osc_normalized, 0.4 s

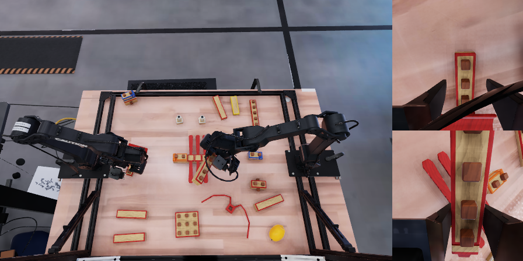R -5 -44 107, -3 53 -85, 52 73 44, 31. L -19 303 59, 0 0 -100, 29 96 0, 49. Camera -301 15 1024, 42 0 -91, -1 -100 0

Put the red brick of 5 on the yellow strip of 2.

[0.039, -0.048, -0.022, -0.205, 0.101, -0.378, 1.00, 0.000, 0.000, 0.000, 0.000, 0.000, 0.000, -0.23]
